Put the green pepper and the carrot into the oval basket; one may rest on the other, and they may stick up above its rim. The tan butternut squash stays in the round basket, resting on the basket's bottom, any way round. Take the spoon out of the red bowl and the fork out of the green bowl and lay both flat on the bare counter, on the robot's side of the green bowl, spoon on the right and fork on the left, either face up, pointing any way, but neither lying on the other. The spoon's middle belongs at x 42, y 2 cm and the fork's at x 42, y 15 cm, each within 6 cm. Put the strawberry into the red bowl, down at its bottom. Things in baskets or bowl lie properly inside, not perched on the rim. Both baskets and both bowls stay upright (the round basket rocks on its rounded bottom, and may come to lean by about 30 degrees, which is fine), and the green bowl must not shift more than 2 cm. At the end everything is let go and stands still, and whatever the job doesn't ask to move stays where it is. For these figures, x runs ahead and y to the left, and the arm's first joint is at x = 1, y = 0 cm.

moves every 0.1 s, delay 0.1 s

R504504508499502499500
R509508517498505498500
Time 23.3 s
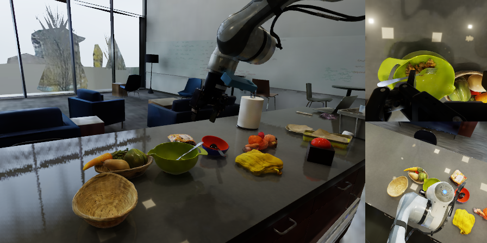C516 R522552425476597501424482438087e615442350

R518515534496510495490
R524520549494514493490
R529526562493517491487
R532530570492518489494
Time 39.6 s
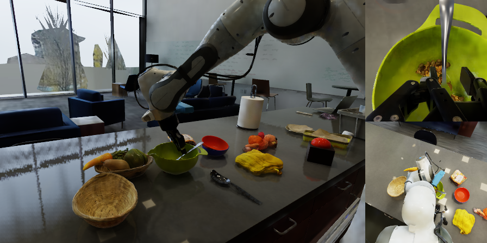C516 R508593454541590516542497409037e566474385

R511516512504498498500
R508510511505498498500
R506505510505498498500
R505502508505498498462
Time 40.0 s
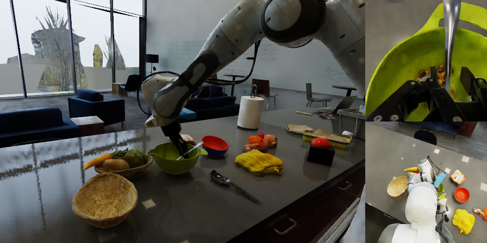C516 R510598455541590516542497409037e566475387

R505501508505499498462
R505501507505499498466
R505501507505499498476
R505501507505499498486
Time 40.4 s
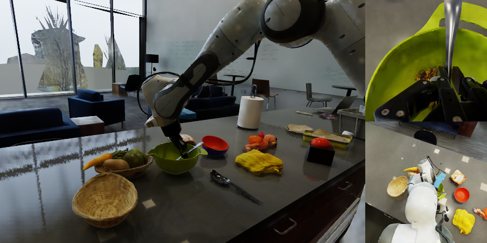C516 R510598456541590516542497409010e566475387

R505501507505499498493
R505500507505499498493
R505501506504499498493
R504500503503500499493
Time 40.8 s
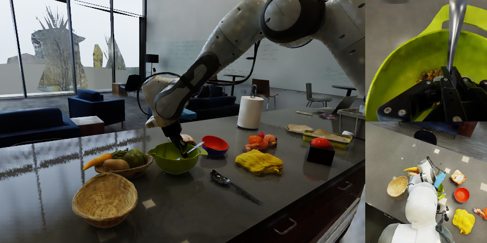C516 R510598457542589518544498410007e566475387

R503500502503501499493
R503491500502502501493
R503483499501503503493
R504467497499506507493
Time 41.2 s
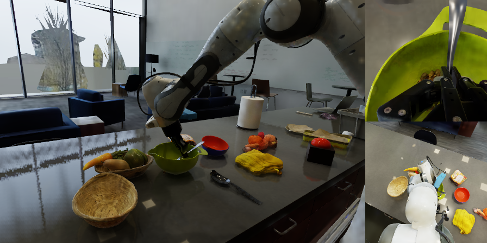C516 R511598457542589518544498410007e566475387

R505454493497508511493
R507443485495510514493
R509438477494510516493
R510445473494509514493
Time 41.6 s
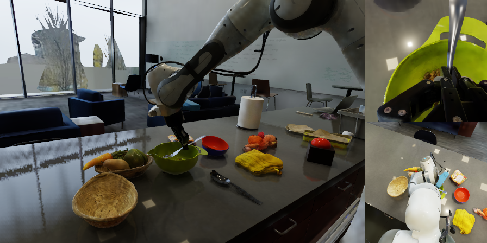C516 R510587458535593515537501407007e571469385

R510453471494507512493
R508471476495504508493
R505486482496502505493
R503496487497501503493
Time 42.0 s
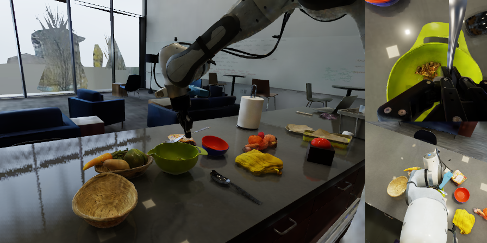C516 R512574453526596509531501405007e580459380

R501500491498501502493
R500500493498501502493
R499498494
R499497494
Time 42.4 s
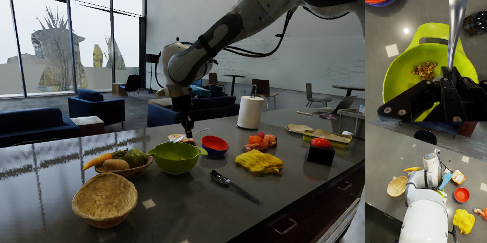C516 R513574451525596509531501405007e581458379

R499497494
R499497494
R499497494
R499497494
R500496495
R500497497
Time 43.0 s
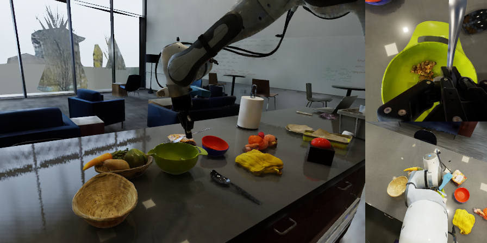C516 R513574451524597508530500405007e581458379

R501497498
R501499499
hold
hold
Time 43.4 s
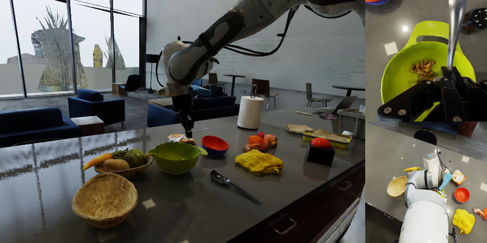C516 R513574450524597507529500404007e582457379

R503497489500505502493
R507494480500511503493
R514492463501523505493
R519490450503532506493
R523494442504539507493
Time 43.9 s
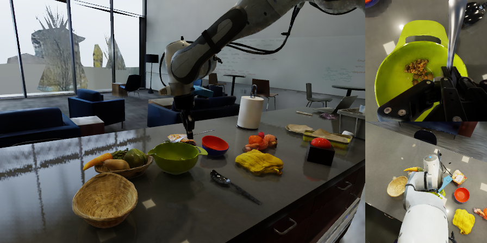C516 R514573445521598504518500402007e585455376

R525498437504542508493
R525506437504544508493
R525513439504544508493
R524523441504544508493
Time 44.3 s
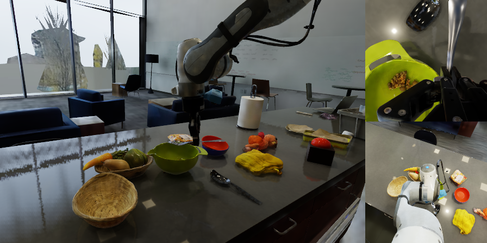C516 R520574428513599499477502403007e593448367

R523531442504544508493
R520538447504544508493
R517542452503543508493
R512544464502531506493
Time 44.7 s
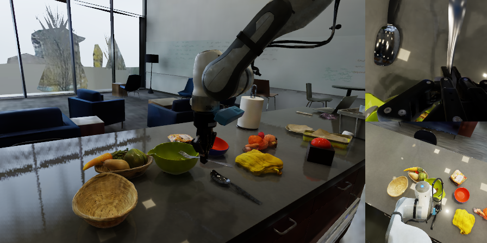C516 R526584412504600499438502421007e598445361

R508545473501519503493
R502546484500509501493
R496550491500505500493
R493547496499503499493
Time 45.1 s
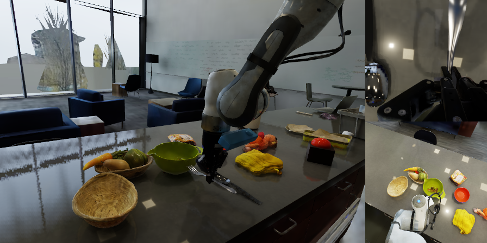C516 R530596404499600500424500435007e596446362

R492543498
R492536500
R490530501
R490521502
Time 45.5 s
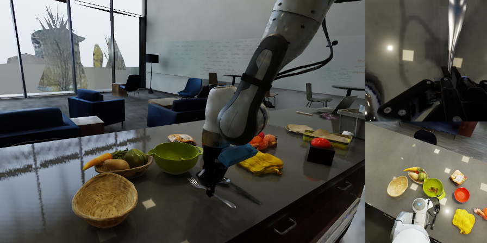C516 R531607402499600499423499436007e589450368

R490514502
R491509503501501499529
R491506503501501499529
R492505503501501499528
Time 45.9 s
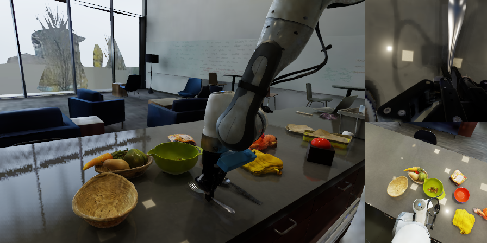C516 R530610402499600499423499436013e586452370

R493505503500501499518
R494506503500500498509
R494506503
R494506503
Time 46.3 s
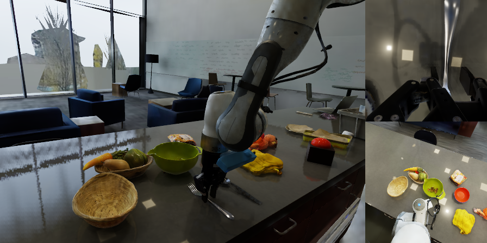C516 R530610402499600499423499436036e586452370

R494506503
R494506503
R495506502
R497505502
R499503501
hold
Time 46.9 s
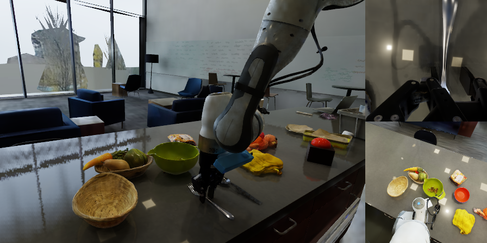C516 R528611403499600500423499436036e584453370

hold
hold
R502499499
hold
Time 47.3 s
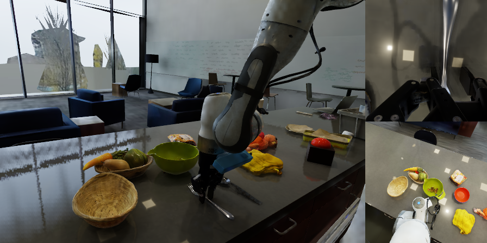C516 R528611403500600500423500436036e584453371

hold
hold
R500488500
R500476500
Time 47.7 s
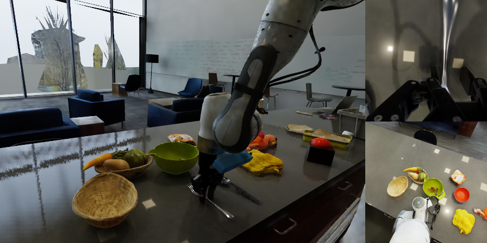C516 R528611403500600499423500436036e584453370

R491456503499507502500
R482438506499513504500
R466429510497522506500
R454427512495528508500
